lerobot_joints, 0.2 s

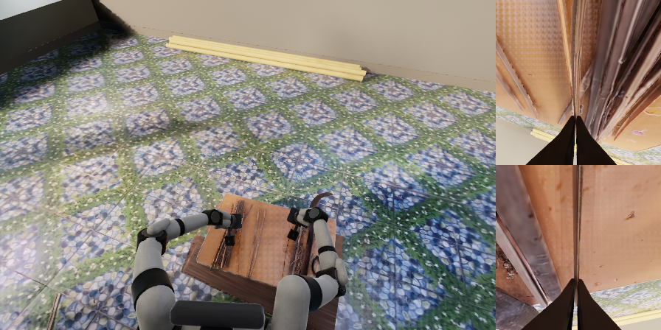R joints -26 32 -13 -75 -94 -55 -37, 570 -275 32, 40 6 -91, 32 93 20, 3. L joints -62 21 -83 -69 -65 -19 -22, 530 14 50, 42 -30 -86, 12 96 -27, 1. Camera -129 -61 1165, 69 3 -73, 4 -100 1
{"right_j1.pos": -26.1, "right_j2.pos": 32.1, "right_j3.pos": -13.4, "right_j4.pos": -75.5, "right_j5.pos": -94.1, "right_j6.pos": -54.6, "right_j7.pos": -37.3, "right_grip.pos": 3, "left_j1.pos": -61.6, "left_j2.pos": 20.9, "left_j3.pos": -82.9, "left_j4.pos": -68.8, "left_j5.pos": -65.4, "left_j6.pos": -18.5, "left_j7.pos": -22.3, "left_grip.pos": 2}

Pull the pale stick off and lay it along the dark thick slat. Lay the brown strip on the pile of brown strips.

{"right_j1.pos": -26.1, "right_j2.pos": 32.2, "right_j3.pos": -13.6, "right_j4.pos": -75.3, "right_j5.pos": -94.6, "right_j6.pos": -54.7, "right_j7.pos": -37.2, "right_grip.pos": 0, "left_j1.pos": -61.3, "left_j2.pos": 21.2, "left_j3.pos": -83.2, "left_j4.pos": -67.7, "left_j5.pos": -66.9, "left_j6.pos": -18.6, "left_j7.pos": -20.8, "left_grip.pos": 0}
